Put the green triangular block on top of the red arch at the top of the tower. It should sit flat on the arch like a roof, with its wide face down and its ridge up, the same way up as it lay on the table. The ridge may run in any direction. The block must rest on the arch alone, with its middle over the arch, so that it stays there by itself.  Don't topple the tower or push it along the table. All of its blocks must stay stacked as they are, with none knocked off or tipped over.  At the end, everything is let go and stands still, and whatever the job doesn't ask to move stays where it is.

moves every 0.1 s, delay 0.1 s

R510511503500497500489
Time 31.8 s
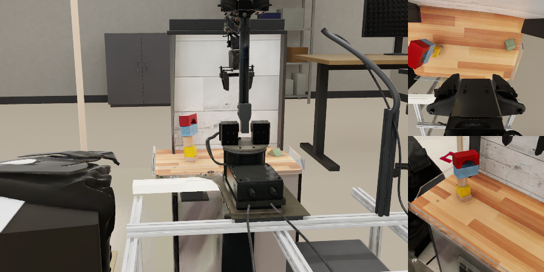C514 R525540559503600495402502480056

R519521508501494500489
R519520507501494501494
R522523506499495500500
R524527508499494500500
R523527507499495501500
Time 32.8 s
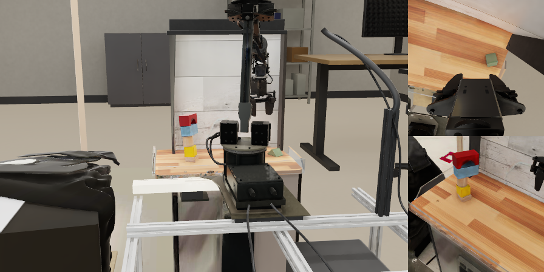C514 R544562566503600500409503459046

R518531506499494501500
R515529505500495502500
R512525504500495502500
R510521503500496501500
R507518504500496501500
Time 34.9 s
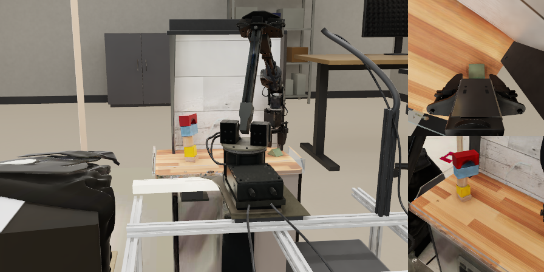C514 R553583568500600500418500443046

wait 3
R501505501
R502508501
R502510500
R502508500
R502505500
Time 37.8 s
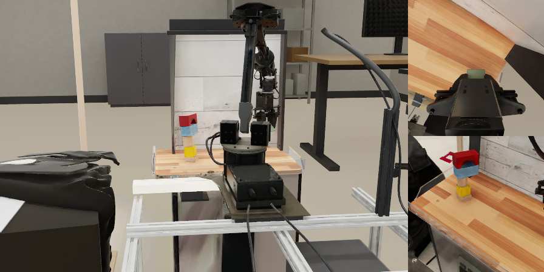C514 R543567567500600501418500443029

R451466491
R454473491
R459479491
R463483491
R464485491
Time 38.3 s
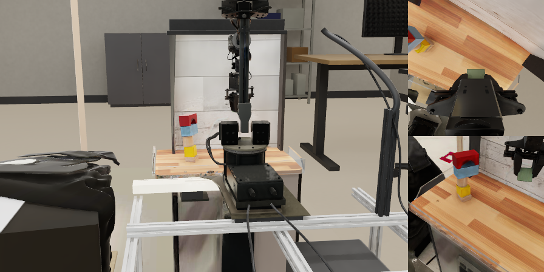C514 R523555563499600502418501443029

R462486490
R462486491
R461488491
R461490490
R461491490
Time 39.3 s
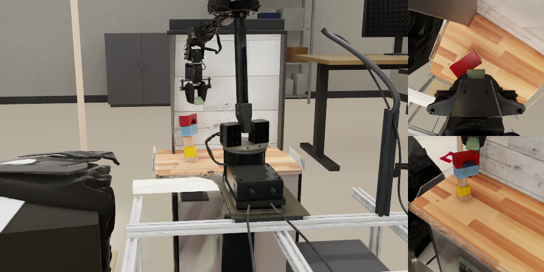C514 R494549557499600502419500442029

R490502496
R492507496
R492508496
R493507496
R493506497
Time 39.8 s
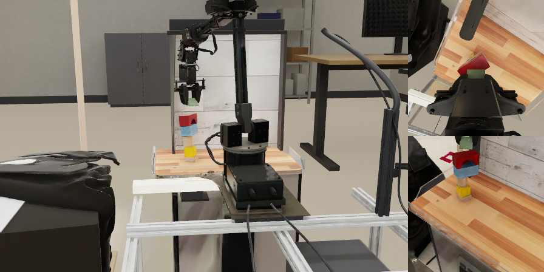C514 R490550556499600502419500441029

R493507497
R494507497
R495505497
R497502497
R498502497
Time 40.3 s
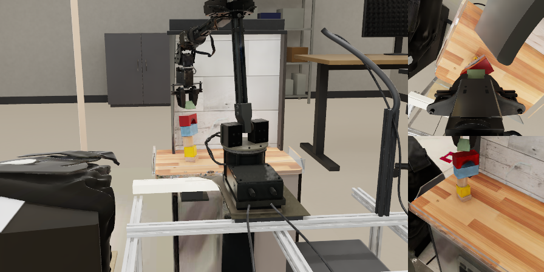C514 R489552556499600502419500441029

R498501498
R498501498
R497501498
R498501498
hold
hold
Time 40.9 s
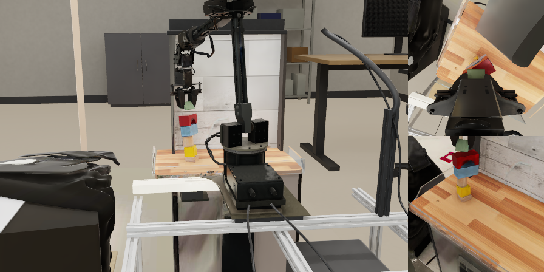C514 R488552556499600501418500442029

hold
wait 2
R501503500
R501506500
R502507500
R502506500
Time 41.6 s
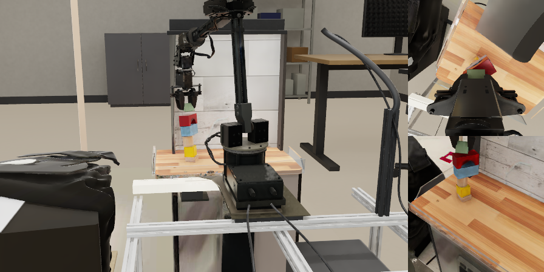C514 R488554555499600502418500442029

R502506500
R502506500
R501504500
hold
hold
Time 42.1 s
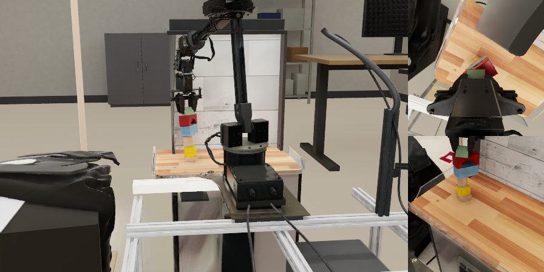C514 R488556555499600502418500443029

hold
R501501501500500501529
R501501501500500500529
R501500500500500500519
hold
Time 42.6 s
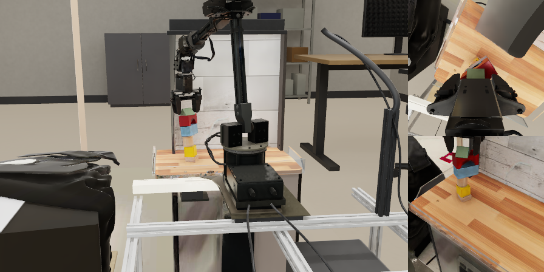C514 R488556555499600502418501443056

hold
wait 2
R499476501
R498452503
R498464503
R499485502
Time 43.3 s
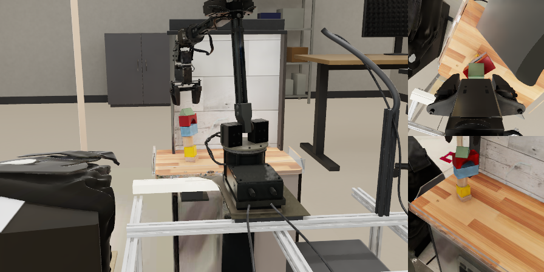C514 R487545557498600503418500442056

R501498499
R501499499
hold
R502499499
R501499499
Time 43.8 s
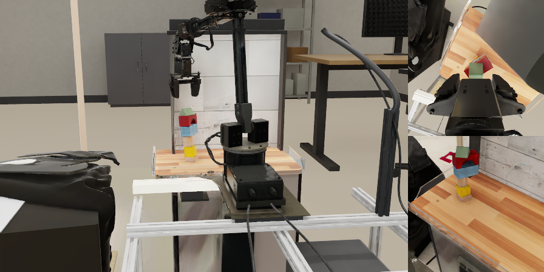C514 R488545556498600503418500442056

hold
hold
hold
hold
hold
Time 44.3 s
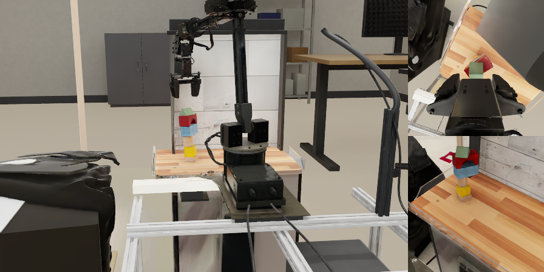C514 R488545556499600502418500442056

hold
hold
hold
hold
hold
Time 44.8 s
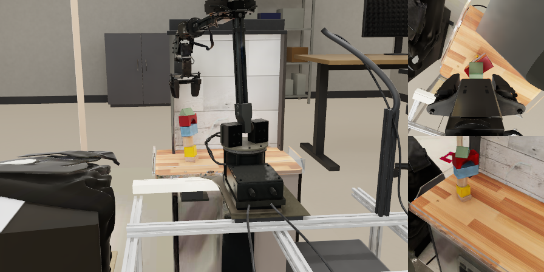C514 R488545556499600502418500442056

hold
hold
hold
hold
hold
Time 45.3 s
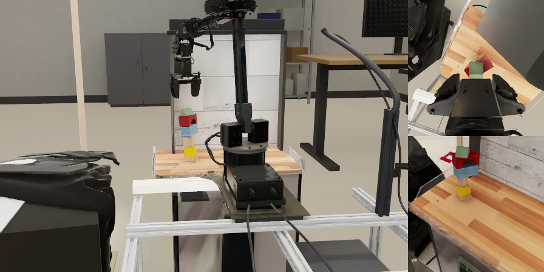C514 R488545556499600502418500442056

done
